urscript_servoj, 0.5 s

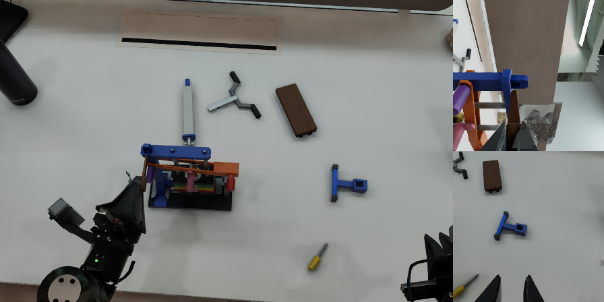R joints -4 45 42 -31 -11 -8, 284 -287 211, 81 14 -57, 17 -99 0, 19. L joints -32 82 18 65 -19 -89, 355 145 184, 97 -24 -1, 1 1 100, 11. Camera 149 0 765, 42 2 -91, 5 -100 0
servoj([-0.0636, 0.7783, 0.7249, -0.5341, -0.1918, -0.1419]) # right
rq_move(201) # right
servoj([-0.5664, 1.4260, 0.3141, 1.1303, -0.3272, -1.5606]) # left
rq_move(224) # left

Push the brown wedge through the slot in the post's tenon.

servoj([-0.5430, 1.4614, 0.3392, 1.1499, -0.3031, -1.5575]) # left
rq_move(255) # left
